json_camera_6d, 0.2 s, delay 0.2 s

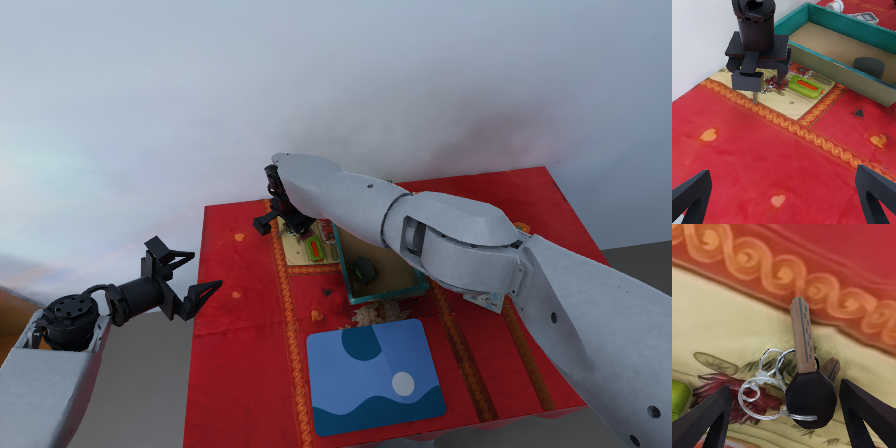R -111 3 907, 1 55 84, -65 -63 42, 67. L -259 90 644, 60 -26 76, 73 57 -38, 89. Base. Head -8 56. Camera 775, -1 -54 -84
{"right": {"position": [-0.111, 0.003, 0.907], "rotation": [-0.757, 0.550, -0.353, -0.653, -0.632, 0.417], "gripper": 0.067}, "left": {"position": [-0.259, 0.090, 0.644], "rotation": [0.329, -0.783, -0.528, 0.730, 0.566, -0.384], "gripper": 0.089}, "base": [0.000, 0.000, 0.000], "head": [-0.143, 0.977]}

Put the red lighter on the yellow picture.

{"right": {"position": [-0.113, 0.003, 0.907], "rotation": [-0.756, 0.550, -0.354, -0.654, -0.630, 0.419], "gripper": 0.068}, "left": {"position": [-0.259, 0.090, 0.644], "rotation": [0.329, -0.783, -0.528, 0.730, 0.566, -0.384], "gripper": 0.089}, "base": [0.000, 0.000, 0.000], "head": [-0.143, 0.977]}
